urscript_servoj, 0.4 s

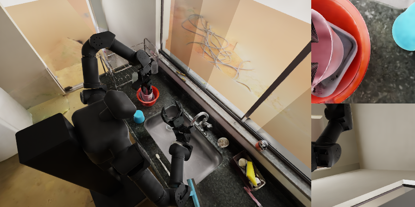R joints -20 -49 42 -116 -83 -21 51, 367 -34 430, 5 77 64, 99 6 -15, 95. L joints 20 149 12 -118 17 -28 -43, 370 230 230, 2 0 -100, -34 94 -1, 31. Camera -12 -460 1181, 33 49 -81, 83 -56 0
servoj([-0.3568, -0.8635, 0.7377, -2.0193, -1.4477, -0.3709, 0.8872]) # right
rq_move(0) # right
servoj([0.3441, 2.6022, 0.2063, -2.0585, 0.2973, -0.4852, -0.7447]) # left
rq_move(170) # left

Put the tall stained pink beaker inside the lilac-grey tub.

rq_move(1) # right
servoj([0.4064, 2.6023, 0.2118, -2.0642, 0.2684, -0.4397, -0.7063]) # left
rq_move(59) # left
